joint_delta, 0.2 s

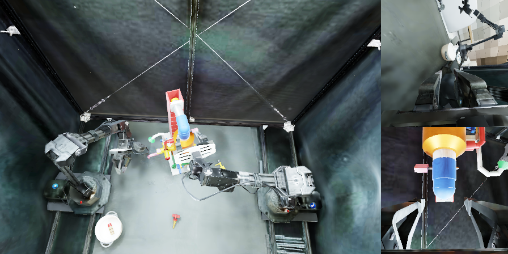R joints 2 9 -22 -58 81 -108, 164 0 401, 83 29 -48, -33 94 0, 61. L joints 59 8 33 -32 105 84, 82 297 140, -90 -4 -44, -43 32 84, 30. Camera -207 7 1226, 44 -2 -90, 4 -100 4

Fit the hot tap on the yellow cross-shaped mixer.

R500500500500500500501 L413453549526436523499
